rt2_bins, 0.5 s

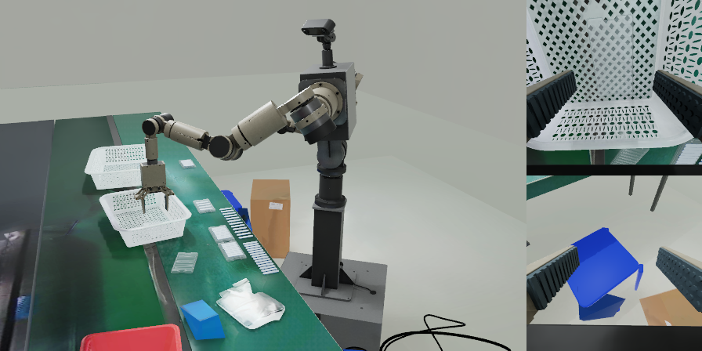R 581 -437 14, 76 -2 -65, -3 -100 -1, 76. L 575 542 85, 1 1 -100, -79 -61 -2, 74. Base. Head 50 48. Camera -249 2048 832, 25 -90 -34, -96 -27 0

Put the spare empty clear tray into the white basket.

0 128 128 128 128 128 128 0 86 168 195 127 129 73 0 128 128 128 128 128
